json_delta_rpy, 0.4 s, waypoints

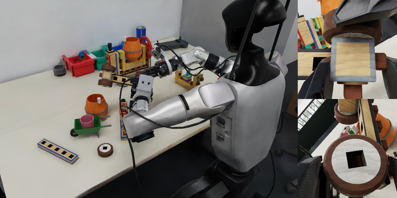R 350 113 168, 30 93 -22, 67 -37 -65, 65. L 339 121 144, 79 -61 7, -58 -78 -23, 42. Camera -325 574 625, 67 -49 -57, -59 -81 0

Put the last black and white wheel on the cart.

{"right": {"position": {"x": -24.5, "y": -63.4, "z": 27.1}, "rotation": {"roll": -1.9, "pitch": -5.5, "yaw": 5.9}, "grip": 0.80}, "left": {"position": {"x": -5.0, "y": -4.7, "z": -0.9}, "rotation": {"roll": 1.3, "pitch": -2.7, "yaw": -2.1}, "grip": 0.00}}
